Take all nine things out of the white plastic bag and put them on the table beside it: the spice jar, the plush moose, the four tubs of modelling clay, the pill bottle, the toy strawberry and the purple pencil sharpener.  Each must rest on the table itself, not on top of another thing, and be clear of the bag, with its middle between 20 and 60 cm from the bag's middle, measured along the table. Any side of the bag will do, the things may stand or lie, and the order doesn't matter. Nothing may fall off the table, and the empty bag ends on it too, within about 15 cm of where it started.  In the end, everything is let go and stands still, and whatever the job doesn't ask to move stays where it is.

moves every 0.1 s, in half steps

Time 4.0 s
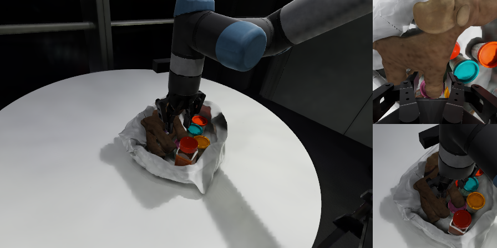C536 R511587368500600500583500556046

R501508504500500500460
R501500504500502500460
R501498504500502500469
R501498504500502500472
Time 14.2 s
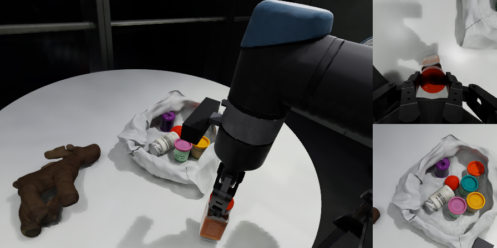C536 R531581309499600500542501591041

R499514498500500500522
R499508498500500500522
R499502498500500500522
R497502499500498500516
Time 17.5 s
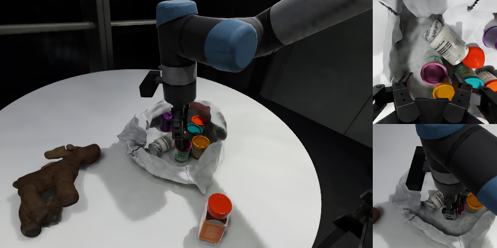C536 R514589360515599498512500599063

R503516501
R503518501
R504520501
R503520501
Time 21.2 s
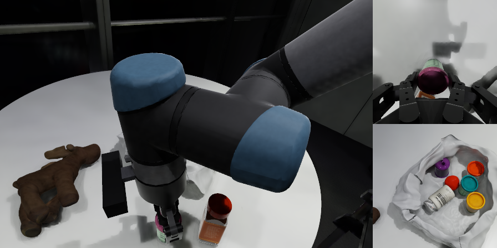C536 R509596306514599505469499595050

R497500499500500500522
R497498499500500500516
hold
hold
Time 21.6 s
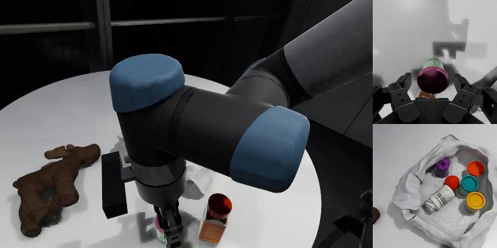C536 R509596306515599505470500595069

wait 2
R494472500
R491444499
R485404524501496502500
R482382550501494504500
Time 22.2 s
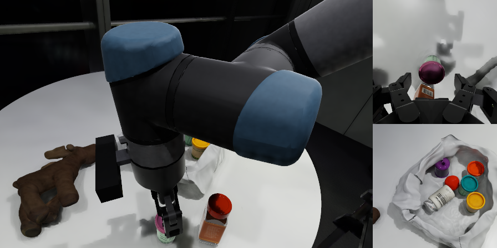C536 R507586308514599505468499595069

R484402602503482510500
R490436633504474513500
R496484659505464517495
R499502660506464519495
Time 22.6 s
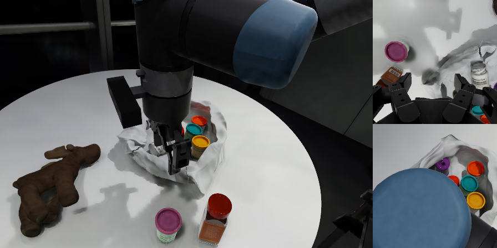C536 R505575331505599510453494588066

R503526659506462519493
R505532658506462519500
R501550649505468515500
R499562641504474513500
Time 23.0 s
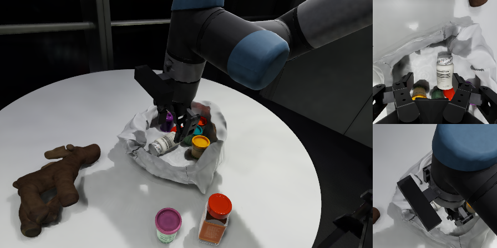C536 R505582358491599513436484575062

R496572594501486508500
R496568554499494504500
R499544515
R501520508
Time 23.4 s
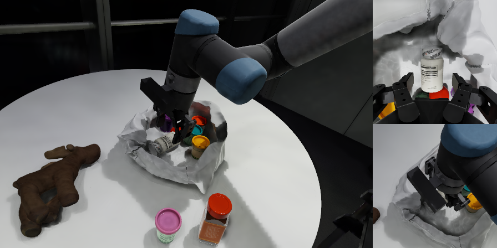C536 R504592367488598512433483572062

R501502504
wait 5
R504506501
R508508499
R506514500
R503516501
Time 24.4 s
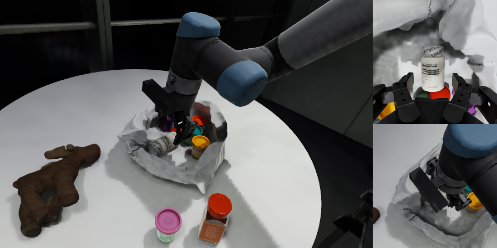C536 R505593368488598512433483572062

R499518503
R499516503
R497516503
R497516503
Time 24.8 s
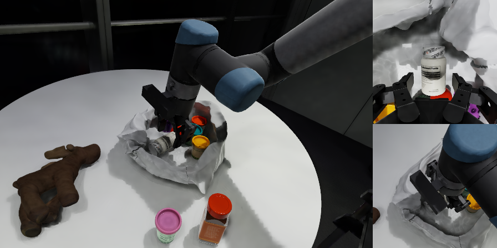C536 R505597368488599512433483573062

R497516503
R497516503
R497516503
R497516503
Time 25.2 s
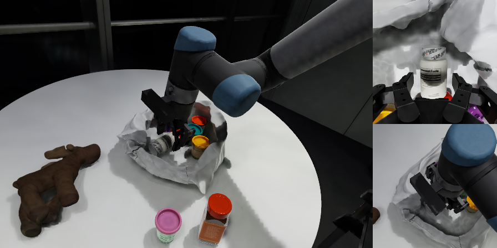C536 R505600368488599512433483573062

R497514503
R497514503
R497510503502500499460
R497506503502500499460
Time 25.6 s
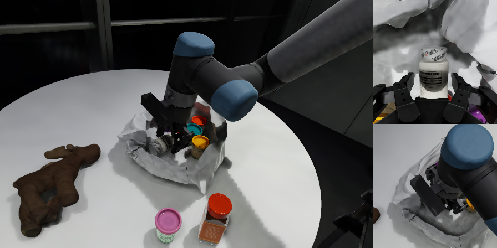C536 R505602369488599513433483573053

R498500501500500500460
R497498499500498500460
R497500499500498500460
R497500499500500500460
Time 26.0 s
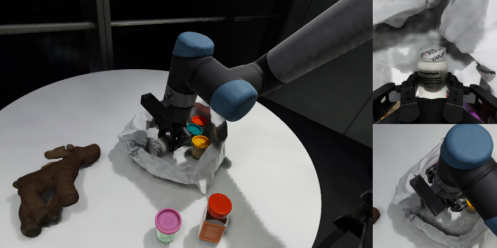C536 R505602369488599513433483572043

R497498499500500500460
hold
hold
hold
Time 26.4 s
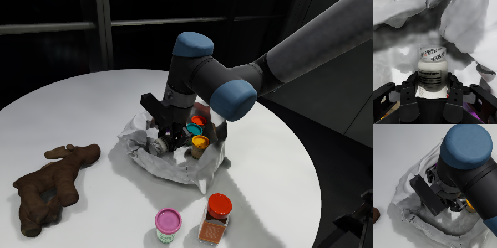C536 R505602369488599513433483572043

hold
R500478500
R503456501
R503412501
R501382502
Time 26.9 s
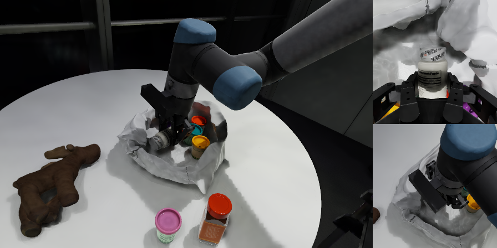C536 R505593368489599512433484572043

R487354506
R476348510
R432372518
R398402522
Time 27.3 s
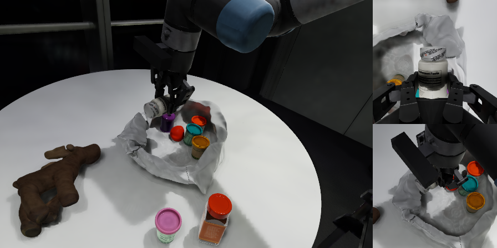C536 R498569370489599512433483572043

R362456528
R356494529
R352534529
R356546529
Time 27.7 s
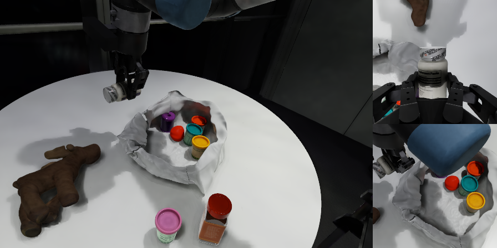C536 R472568375488599513433483572043

R368572526
R376586525
R401616519
R421630515
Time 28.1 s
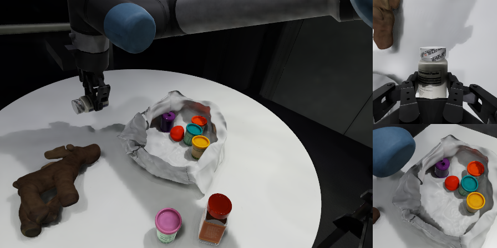C536 R451584379488599513433483572043

R459620509
R478600505
R496564501
R498542501
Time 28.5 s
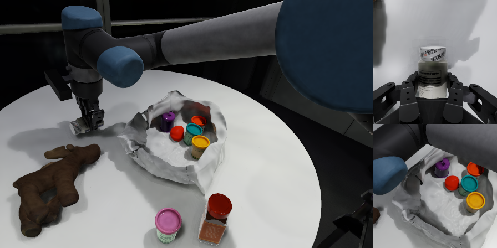C536 R447600380488599512433483572043

R500516500500500500529
R500510500500500500529
R500506500500500500529
R500506500500500500522
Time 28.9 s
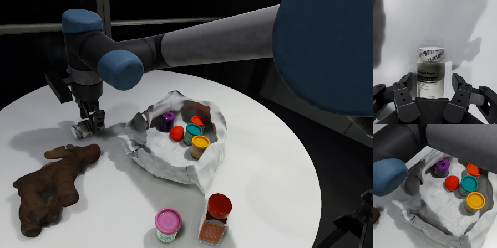C536 R447601380488599512433483572067

R500504500500500500510
R500504500
hold
hold
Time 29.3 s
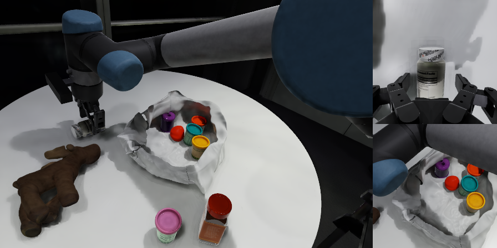C536 R447601380488599512433483572072

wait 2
R503476497
R507454496
R531416492500508500500
R552394492498514501500
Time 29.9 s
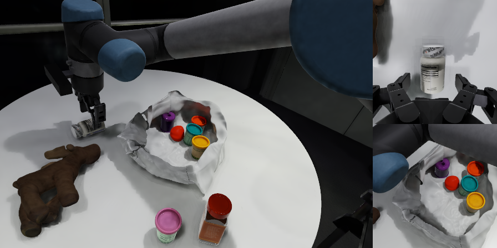C536 R450593379489599512434483574072

R591394494494538500500
R612406502491556499500
R635434507489578497494
R640446510489586497494
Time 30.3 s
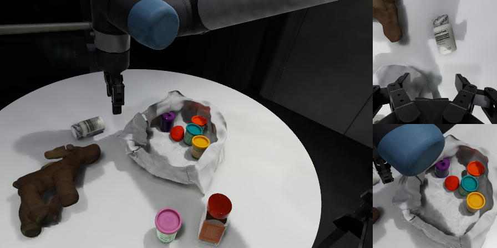C536 R469579378494599510464489593069

R645464512487592498492
R647470514487592498500
R645488514487584498495
R647500514489578497500
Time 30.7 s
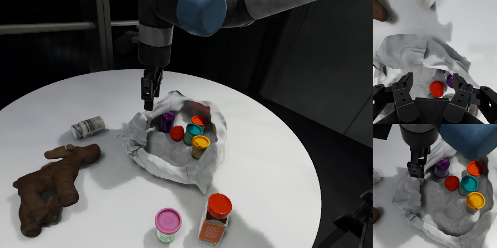C536 R495576380500600503518497598062

R625538510491556499500
R604566509496538499500
R557574507498514501500
R527562506500506500500
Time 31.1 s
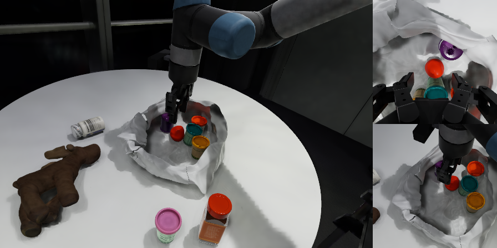C536 R511587381500600500539500592061

R505534503
R504516501
R504500501
R504500501
R504500501
R504500501
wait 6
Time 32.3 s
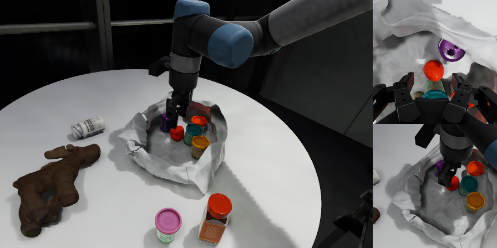C536 R511590381500600500539500592061

R500506500
R500514500
R500520500
R500522500
R502524499
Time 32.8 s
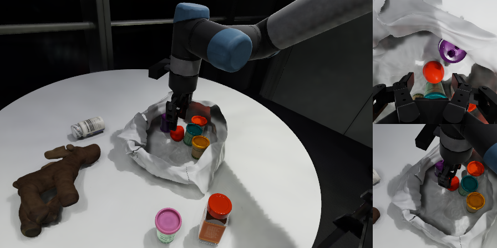C536 R511593381500600500539500592061

R502524499
R502526499
R500526500
R500528500
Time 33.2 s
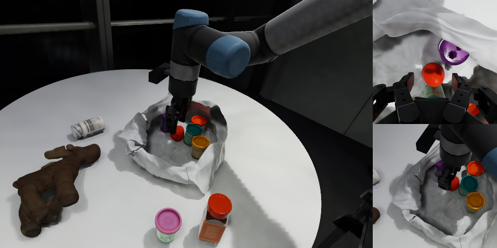C536 R511596382500600500539500592061

R501526497
R501526497
R501526497
R500528500
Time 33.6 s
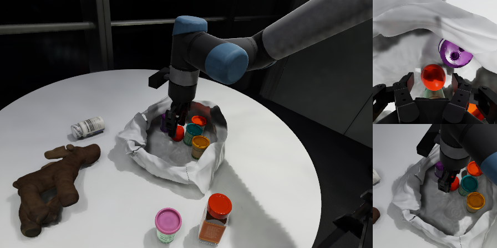C536 R511599382500600500539500592061

R500526500
R500520500500500500460
R499512498500500500460
R501508497500500500460
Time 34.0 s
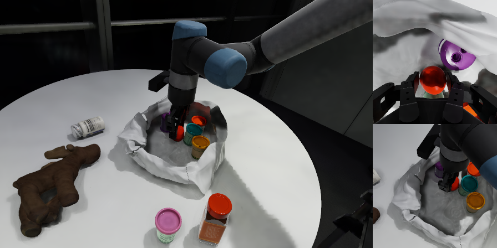C536 R511601382500600500539500592043

R501508497500500500460
R501508497500500500460
R501508497497500499460
R501508497497500499460
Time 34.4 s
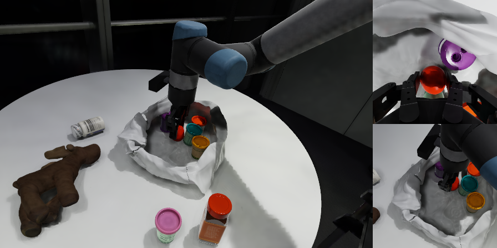C536 R511601382500600500539500592041

R501508497
R499508498
R501508497
R501508497
R501482497
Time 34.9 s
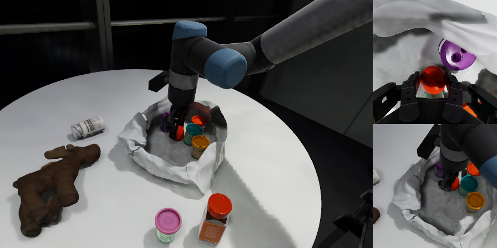C536 R511601382500600500539500592041

R500456500
R501410502
R498382507
R502362533503506501490
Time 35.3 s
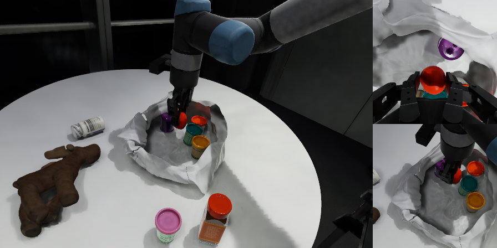C536 R512586382501600499540500592041

R506362559503512501490
R514388603503518501490
R519414626500520500490
R522456648500524500490
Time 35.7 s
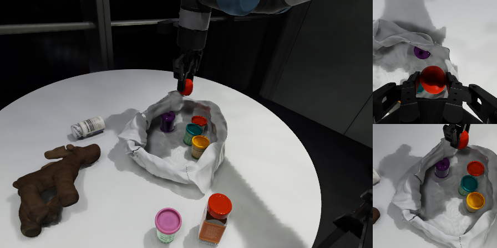C536 R514568400500600500549500587041

R523478650500526500490
R522510653500526500490
R523524650500524500490
R523560638500524500490
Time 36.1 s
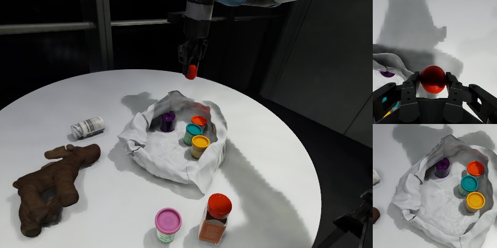C536 R518569427500600500562500578041

R521584624500522500490
R513620586500516500490
R508636556500510500490
R503628522
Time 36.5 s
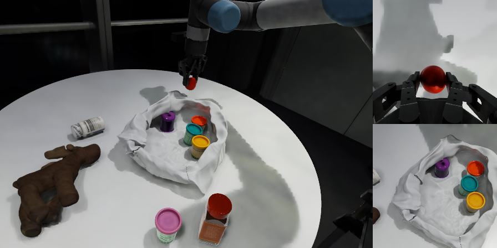C536 R521589441500600501569499572041

R501602510
R501562502
R500542500
R500520500498500501524
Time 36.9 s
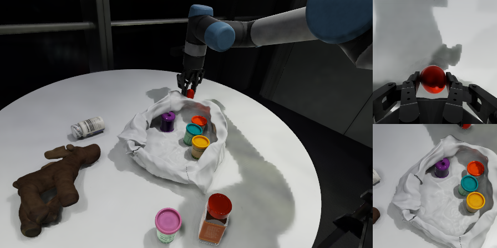C536 R521599442500600501570499572041

R500514500498500501524
R500506500500500500524
R500504500499500498518
R500504500499500498506
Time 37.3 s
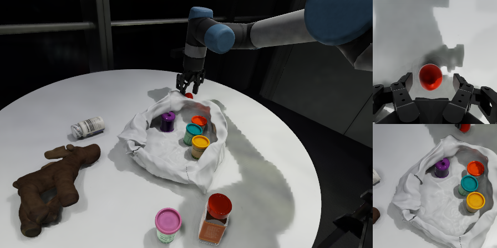C536 R521601442500600500570500571065

hold
hold
hold
hold
R499478498
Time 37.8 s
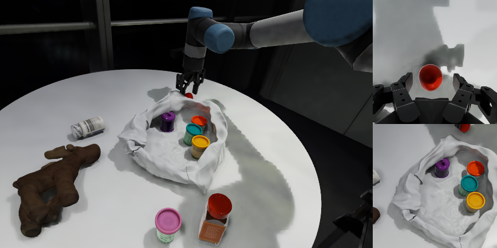C536 R521601442500600500570500572065

R502454499
R500410487
R499380477
R494372443508518499500
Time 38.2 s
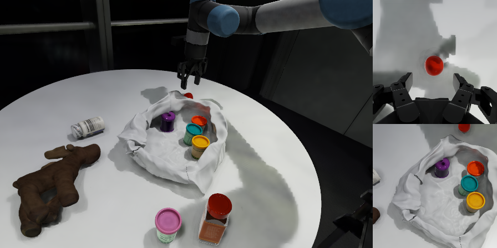C536 R521586439501600500570499571065

R493384418514534498500
R491414385520552496500
R490432377522558495500
R490460363526566496500
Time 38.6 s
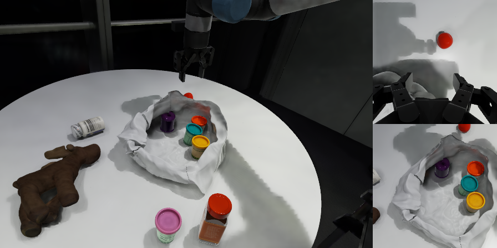C536 R520573419505599510589491545065

R491470362526570496500
R492482358526570496500
R491486360525568494500
R493500360523562495500
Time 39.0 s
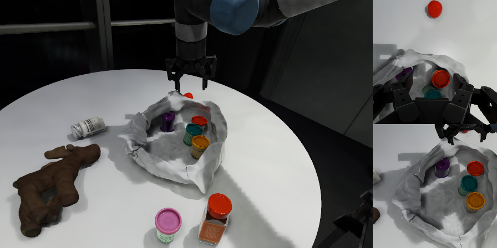C536 R518571394516596521599483502065

R497510360522558495500
R509548392516540499500
R515578424512526498500
R519582473506510500500
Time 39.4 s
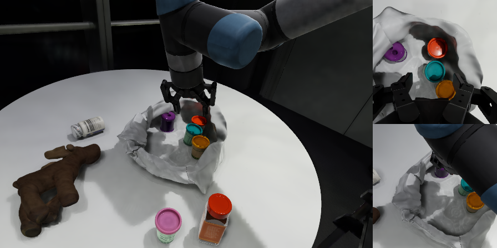C536 R520580376523594526596483477065

R515566495
R509534510
R506516504
hold
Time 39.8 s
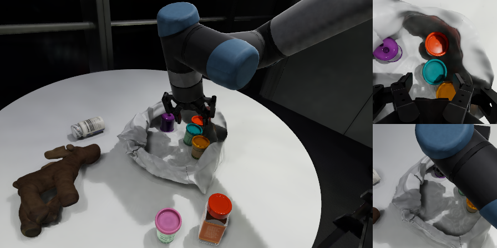C536 R521587376523594526595483476065

hold
R507502502500494500500
R509506503500488500500
R509510503500488500500
R506512506
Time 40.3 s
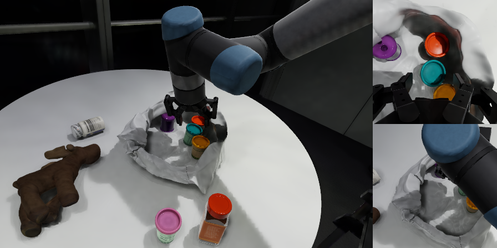C536 R522588376522594528597483481065

R506514506
R506518506
R506518504
R506520504
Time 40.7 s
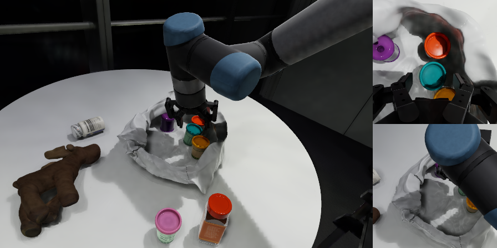C536 R523591377522594528597483481065

R506518506
R506520506
R506518506
R506520506
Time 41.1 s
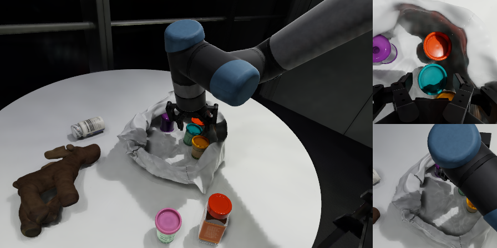C536 R524594378522594528597483481065

R504514505498502501460
R503508503498502501460
R502502499500500500460
R503500501500500500460
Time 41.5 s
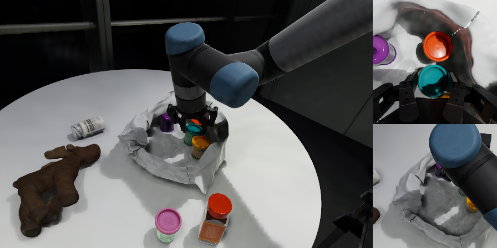C536 R524595378522594527597483481048

R503502501499500498460
R500502500499500498460
R500500500500500500460
hold
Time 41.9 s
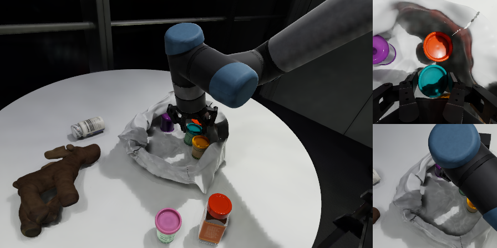C536 R524595379522594527597483481048

hold
hold
hold
R499480498
R499460498
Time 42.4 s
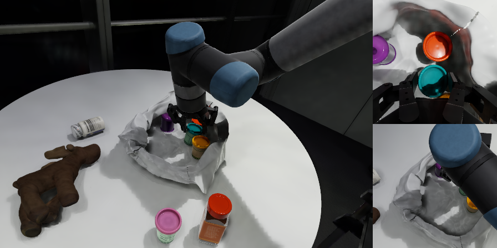C536 R524594378522594527597483481048

R500416500
R498388501
R497358503501492502490
R497350505501484502490
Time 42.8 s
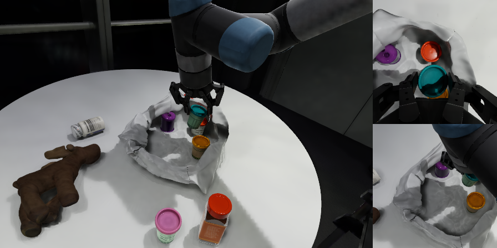C536 R525575378522594527597482484048

R506350525501472502490
R515356546503466501490
R534404588503460501490
R547446615503458501490
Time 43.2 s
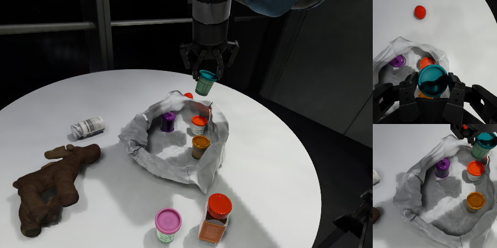C536 R528554388515594531598483505048

R556502635501456502490
R555528633501456502490
R553556626500456500490
R552566622502458499490
